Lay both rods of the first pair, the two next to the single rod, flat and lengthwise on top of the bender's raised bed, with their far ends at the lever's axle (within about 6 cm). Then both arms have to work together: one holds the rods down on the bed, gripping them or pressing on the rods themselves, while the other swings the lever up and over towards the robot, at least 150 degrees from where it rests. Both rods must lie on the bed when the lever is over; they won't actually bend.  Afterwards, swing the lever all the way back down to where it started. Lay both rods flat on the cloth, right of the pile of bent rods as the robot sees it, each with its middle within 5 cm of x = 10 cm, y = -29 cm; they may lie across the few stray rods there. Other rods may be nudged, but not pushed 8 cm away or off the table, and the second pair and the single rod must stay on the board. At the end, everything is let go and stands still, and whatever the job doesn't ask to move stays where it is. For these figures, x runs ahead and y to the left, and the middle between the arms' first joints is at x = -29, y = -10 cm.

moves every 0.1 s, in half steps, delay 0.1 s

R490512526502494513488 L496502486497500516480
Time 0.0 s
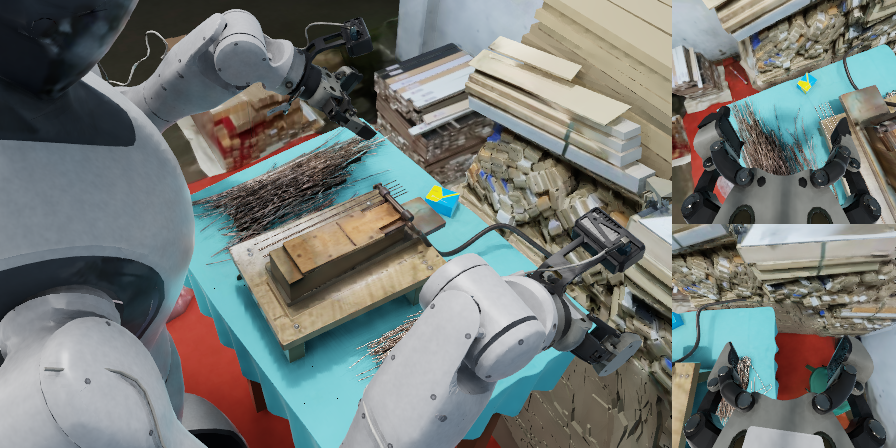C547 R575652352571557540549500413121e486667289 L511655453579560513517499402121e402659465

R481522555506488527488 L491502474494500532480
R487512542505490518492 L501490484498502518487e527406588
R488512544505490518486e528474490 L497492495504500520477
R480522557506486527487e537466491 L493502477496500532479
R492514531501492515492 L497494491500500521487e529392553
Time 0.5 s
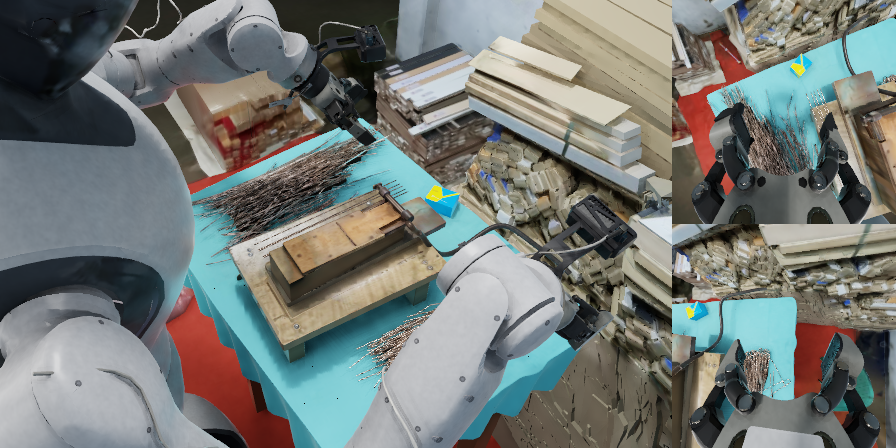C547 R570658365552568551557516419099e491664292 L509656446561579508517496402083e410642478

R492512533503492518486 L497490495502500520478
R481522553506488527487e527474513 L493498477496500532480
R487514542505492518492e527472496 L498494487498500520487
R491516535501492517486 L499490491500498519478
R484522550504488527487 L491500474495498530480
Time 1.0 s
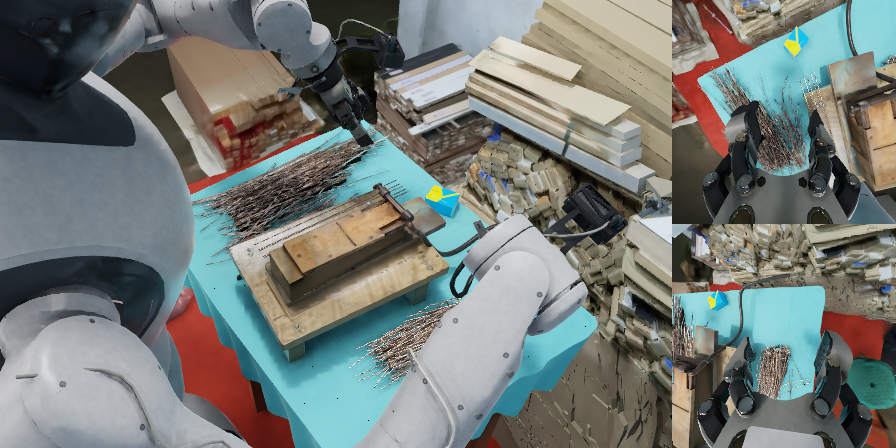C547 R567662374536574556559528424082e497658294 L506656441543590505518497402054e420618485

R487514540505490518492e520476509 L499494485498500518488
R486512544505490518486e523472505 L497494484498496518480
R485522548502488526487 L485502468494492532481e545418483
R489516536503492518492 L494496479498496520488e532432485
R484514543505490518486 L492494479499490516485
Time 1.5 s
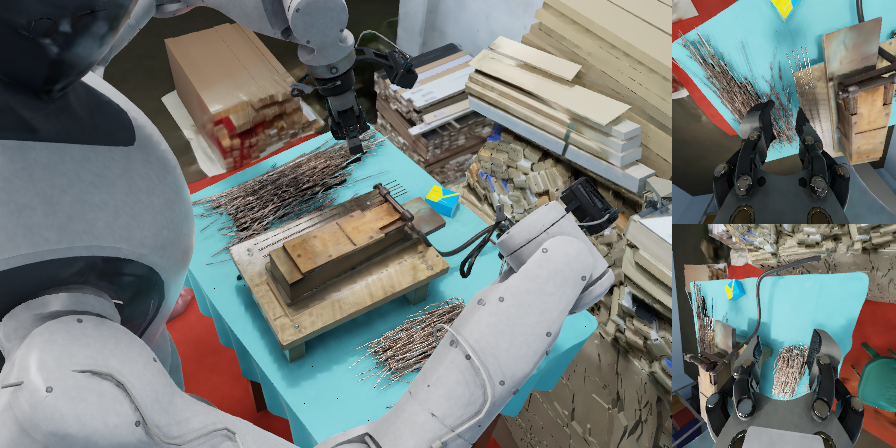C547 R563666386516577562559543432062e502652299 L504655435522597502521497402024e430601483

R480520557506486527487e523466528 L477502459494484525487
R485514541505492518492e522466509 L485502468496492518492
R494518534500494513487 L486500477499486508500e501358456
R488528544501492517488 L477504467499478510500e496324432
R482532557502490520492 L472502468503472511500e500336420
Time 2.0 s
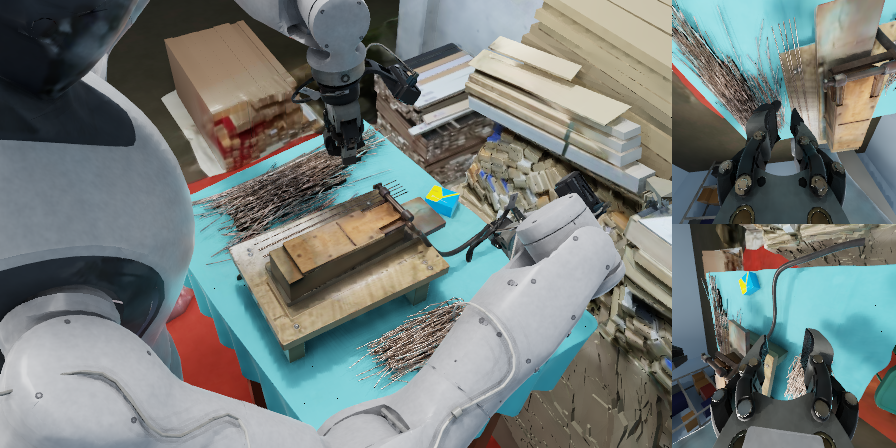C547 R559672397497576565556556439040e505648305 L500656424508600496530494405012e434585477

R487516534503494511500e512478514 L480500490504474508500e497380436
R492516525e511482499 L482500496505478504500e497420451
R501526515 L485500493505486504500
R498528518 L486502485501490504500
R496520520 L490502486499492504500
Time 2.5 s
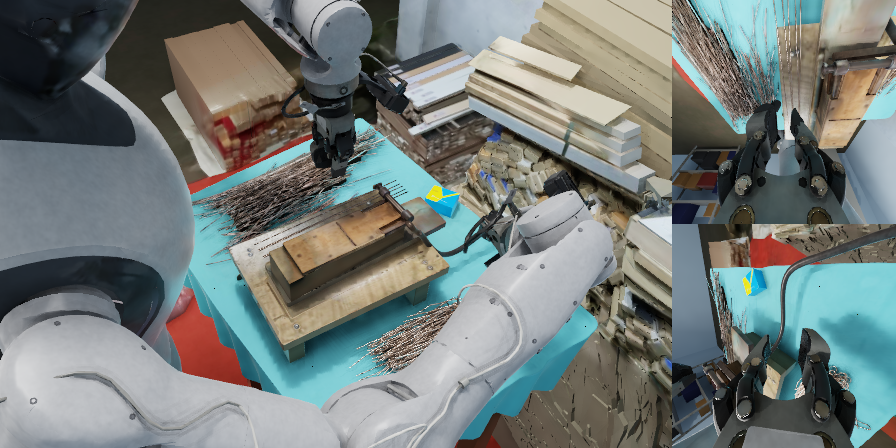C547 R557677404492574566555559441038e506645310 L496656419503600498546497411012e435566466

R495516517 L490502491501494503500e501474477
R495514515e506488500 L492502493501494503500e500474475
R496514513499498502500e509484499 L493500496
R501512503 L495500494499496502500
R503510505 L494502492
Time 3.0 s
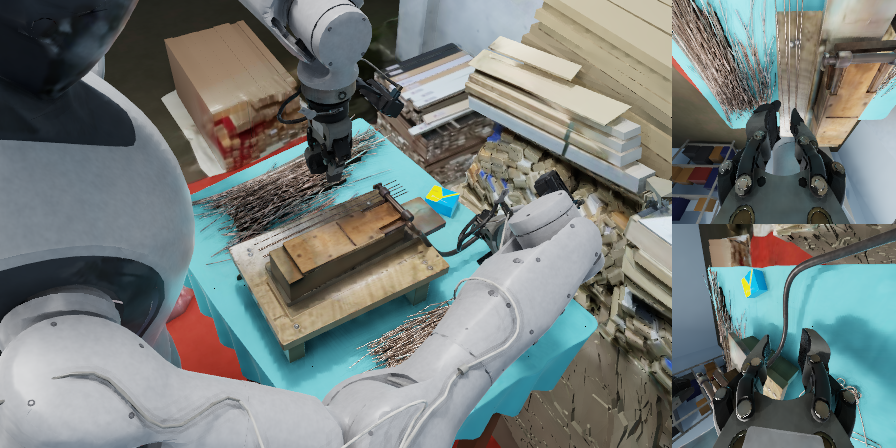C547 R556680407490574566554560441038e507643311 L494657417501600497550497414012e435561461

R499510510 L494502492499496502500e500470468
R497508510 L496502492e498462460
R499502504 L499498504
Re504492495 L501500504
hold
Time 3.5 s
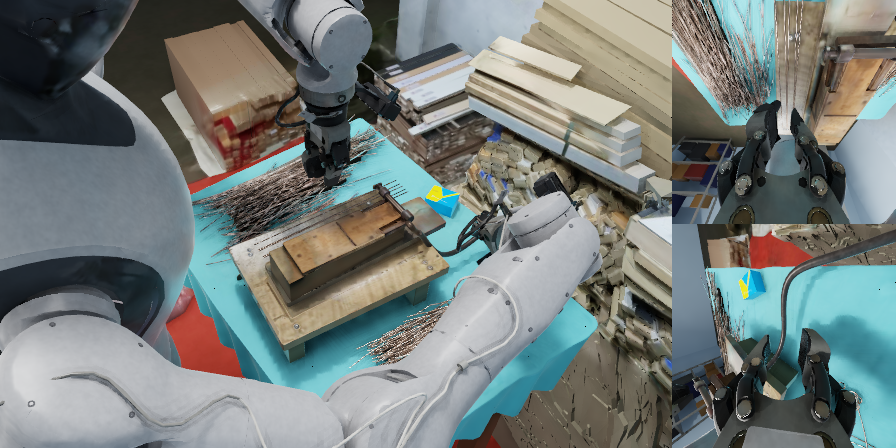C547 R556681409490574567554560441038e507643312 L493657416500600497552498415012e435558457

R503502497
hold
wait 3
L501520498
L501542496500498500500
L494566494
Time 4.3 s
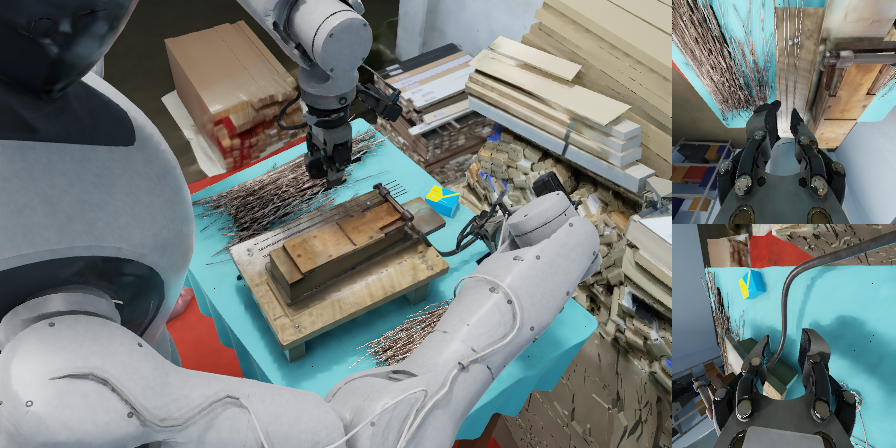C547 R556682409490574566555560441038e507642312 L494661416501600498553497415012e437559457

L494578494e538512479
L492566498e533500469
L494546506
L497530503
L498524499e514494475
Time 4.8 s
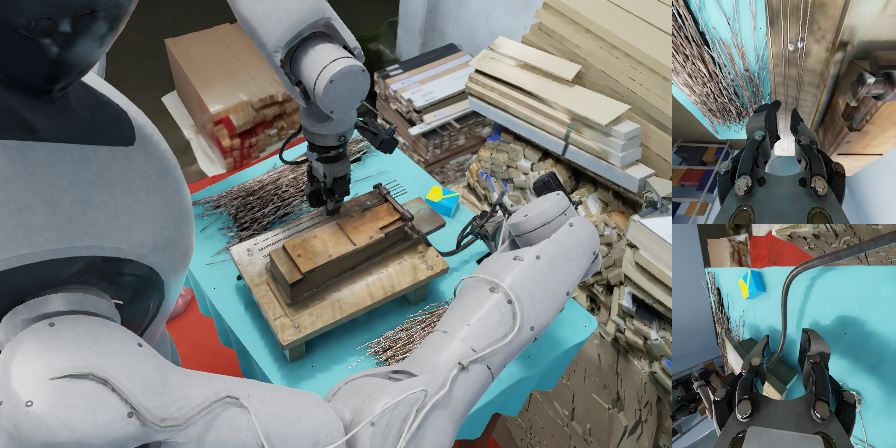C547 R556682409490574566555560441038e507642312 L494675416500600497553498415012e443561454

L498512499e508488475
L500502506
hold
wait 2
L501502498
L501506498
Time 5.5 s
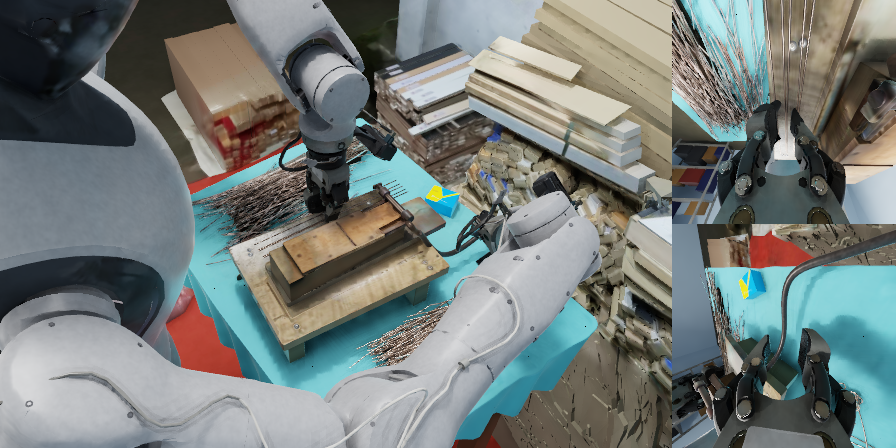C547 R556682409490574566555560441038e507642312 L493676415500600497553498415012e445560451

L501508498
L501508498e506488475
L501504498500500500488e504486474
L499502504502500501488
hold
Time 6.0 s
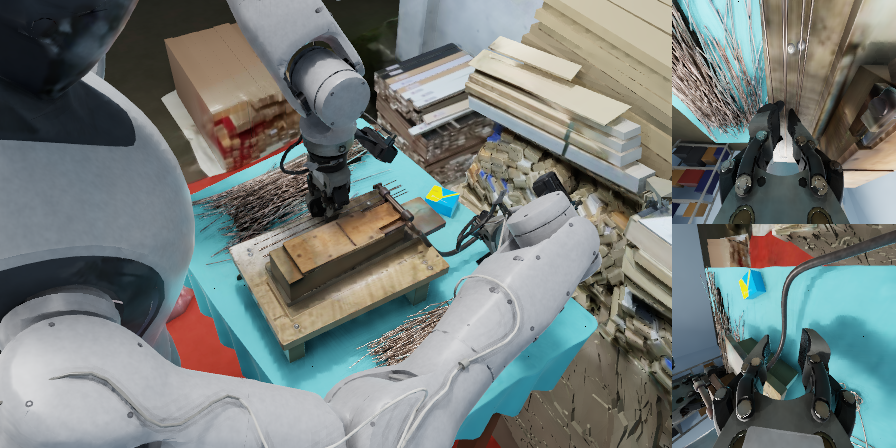C547 R556682409490574566555560441038e507642312 L494678415500600497553498415003e446559448

hold
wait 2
L498484499
L498464499
L481446486
L462438473
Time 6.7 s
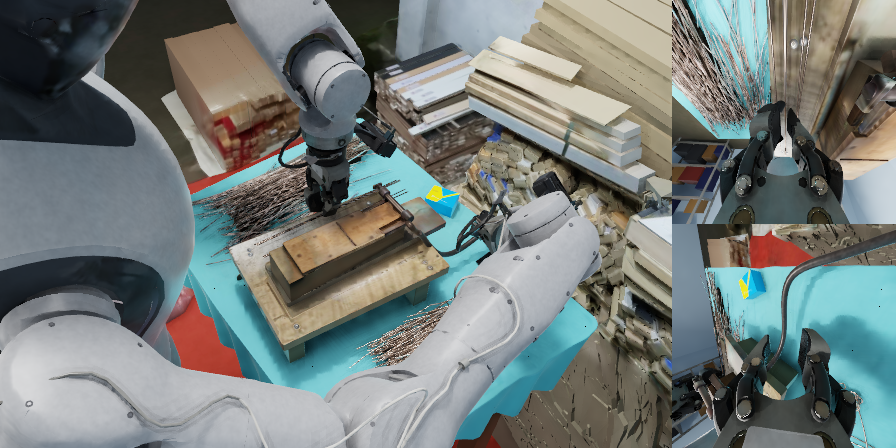C547 R556682409490574566555560441038e507642312 L492672415499600498554498416003e442555447

L439440460e438446476
L429442452e431444466
L433452460
L442458465
L458468472
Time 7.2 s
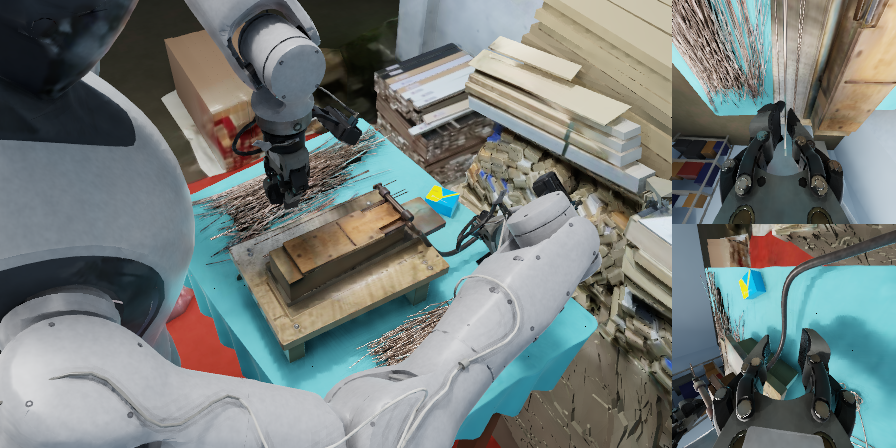C547 R556682409490574566555560441038e507642312 L476659405499600497554498416003e429545442

L471476480e460472462
L485488489e473478466
L496496501
hold
hold
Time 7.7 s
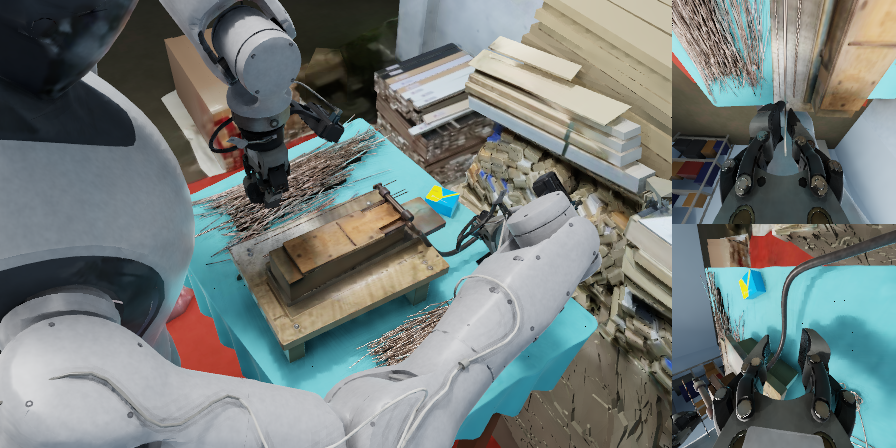C547 R556682409490574566555560441038e507642312 L472656402500600497553498415003e424541436

hold
L510498480
L523498461
R499512510 L538500439
R498524520 L544500426e541500425
R490532531 L539512437e536504425
R489534534 L529522455
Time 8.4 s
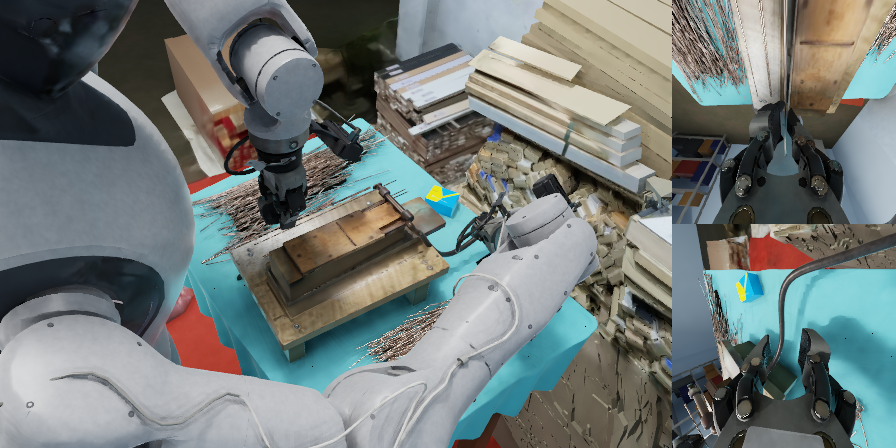C547 R556685411491574566554559441038e506643314 L480657389500600497553498415003e431542427

R488532530 L514526477
R490526526 L506524489
R491520520501498503492 L501518498
R492516518502498501492 L500514500e502500482
R496508511500500500495 L500506500e497498482
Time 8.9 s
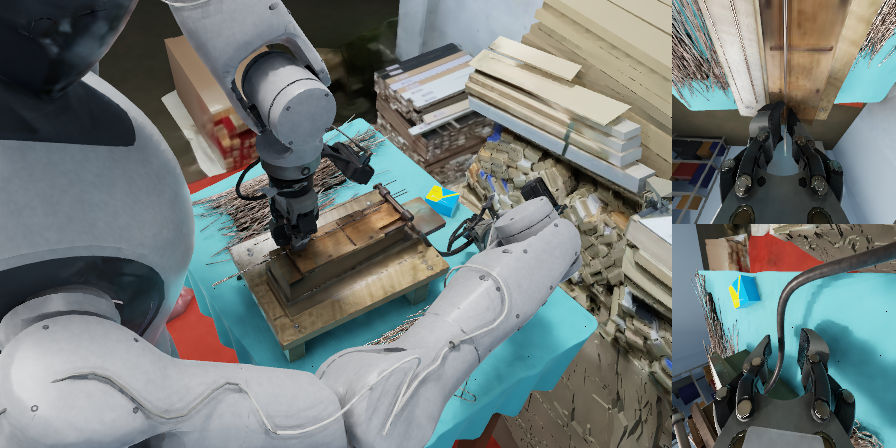C547 R555691416490574566554560441032e505643320 L482662386500600497553497415003e436543420

R496502507 L497502501
R497500503
R497500503
R497500503
hold
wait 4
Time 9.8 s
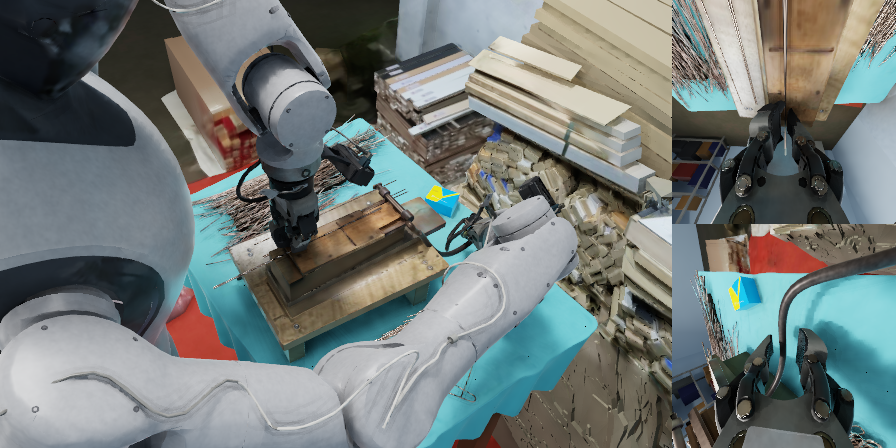C547 R555692417490574566554560441031e505643321 L482662386500600497553498415003e435543418

hold
R500500500500500500495
R500500500500500500495
R500500500500500500492
R500500500500500500492
R500500500500500500492
R500500500500500500492
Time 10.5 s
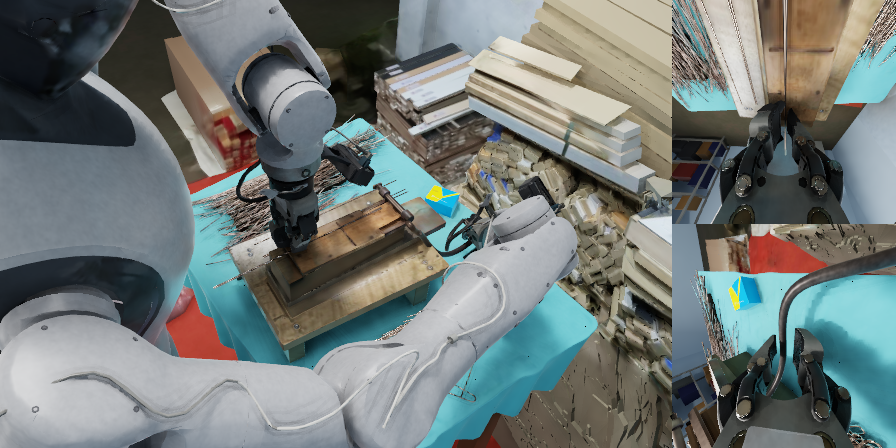C547 R555692417490574566554560441020e505643321 L482662386500600497553498415003e435543418

R500500500500500500492
R500500500500500500493
R500500500500500500495
R500500500500500500495
R505492504504500495506
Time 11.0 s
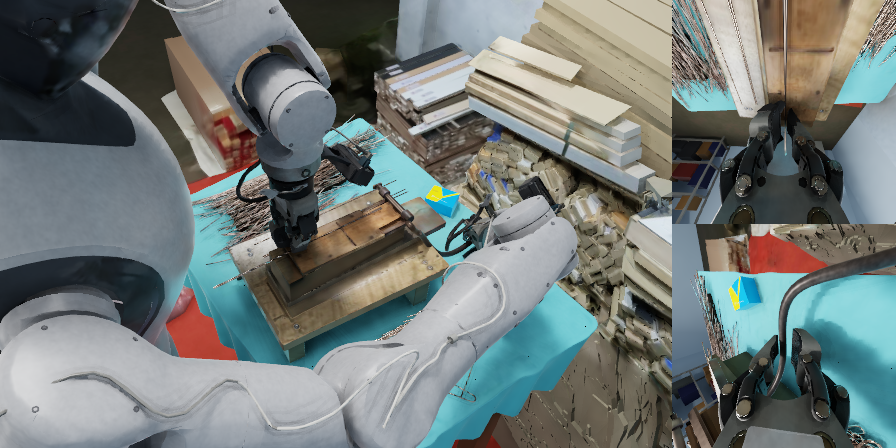C547 R555692417490574566554560441017e505643320 L482662386500600497553498415003e435543418

R512482508508500488500
R521464513514500477500
R528452517518500470500
R530436518524500465500
R530426518525500460500
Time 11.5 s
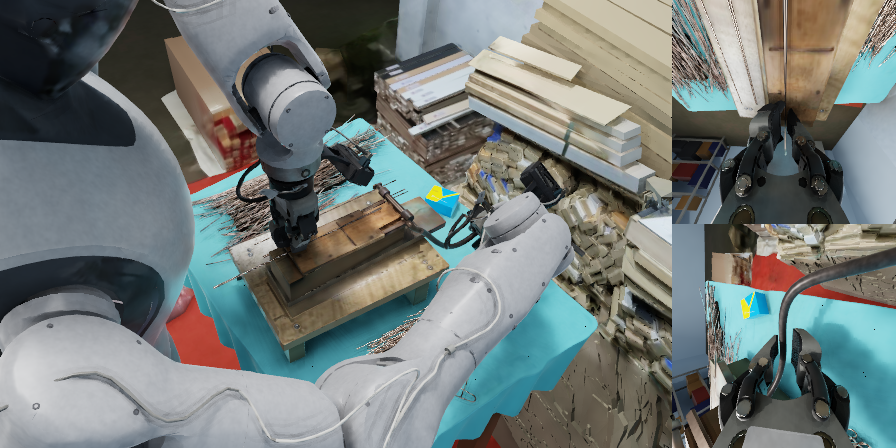C547 R560683421505567574566554447017e505646315 L482662386500600497553498415003e435543418

R525420514526498458500
R522418511528498458500
R515416507528500458500
R510414503525500460500
R503414499525500460500
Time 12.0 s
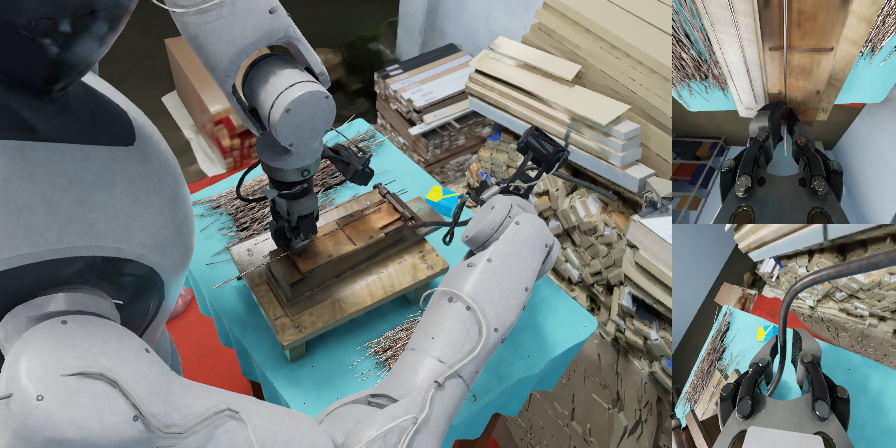C547 R565665424525543587583537458017e503650306 L482662386500600497553498415003e435543418

R497412497526498458500
R490412493528498458500e482526469
R485414489528500458500e480526471
R478416485527500460500
R473418481525498460500
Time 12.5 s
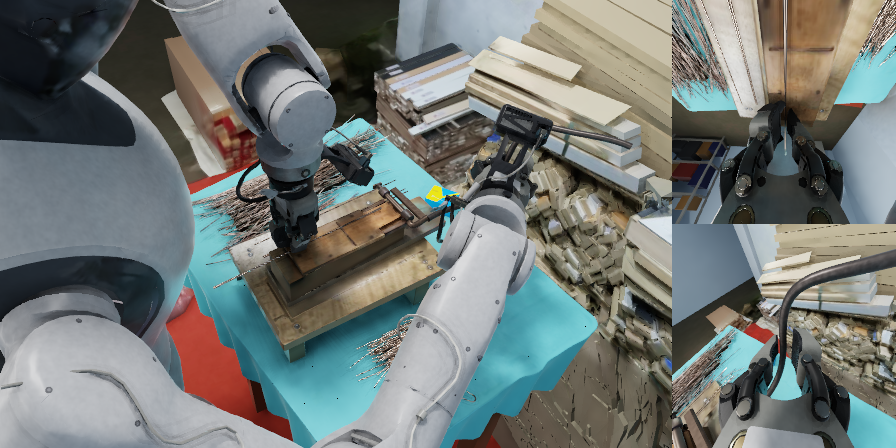C547 R562644422535511593592513464017e500655298 L482662386500600497553498415003e435543418

R465422478525498460500
R462426475525500460500
R455430471525500460500
R451434470526498458500
R447442469526498458500
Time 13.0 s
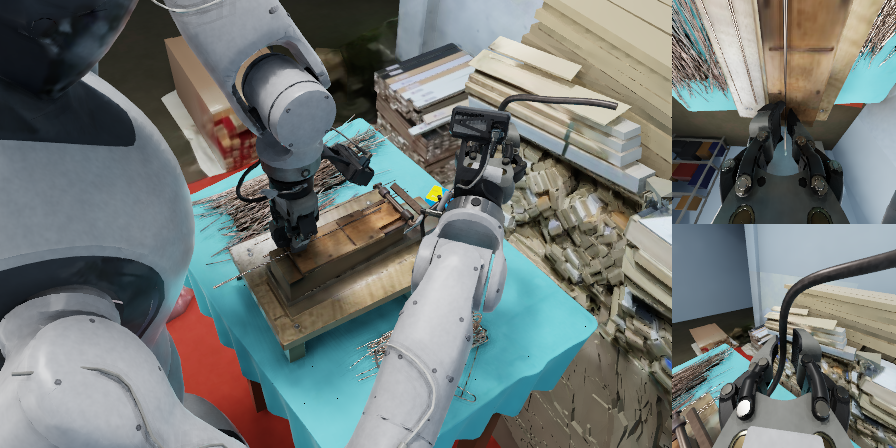C547 R553627416532477592592486464017e495658290 L482662386500600497553498415003e435543418

R444446465525500460500
R440452464525500460500
R436458463525498460500e476518484
R433466460525498460500e475520486
R431470459527498460500
